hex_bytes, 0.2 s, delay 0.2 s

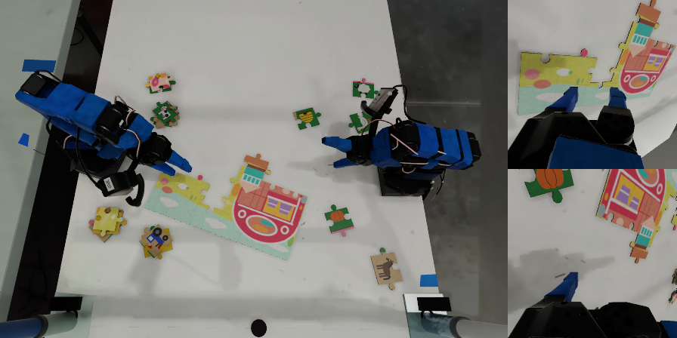R 168 578 245, -58 82 3, -82 -58 -1, 114. L -144 556 219, 49 85 -21, 86 -50 -4, 33. Camera 636, 1 93 37, 100 -1 0

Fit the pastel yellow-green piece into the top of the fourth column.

800800800800800800000648643888A4F8C77C7B52
